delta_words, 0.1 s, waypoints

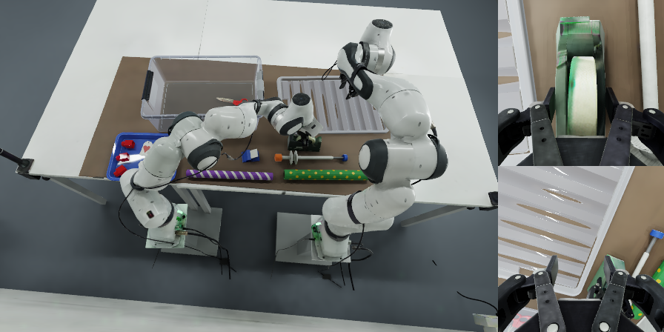R 452 923 764, -1 100 0, 34 0 -94, 59. L 302 1126 618, 26 97 -2, -6 0 -100, 58. Camera 1171, 1 92 39, 100 -1 0

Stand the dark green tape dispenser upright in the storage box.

R right 0 tipaway 0 close 1 L left 2 up 2 near 1 tipaway 0 close 41
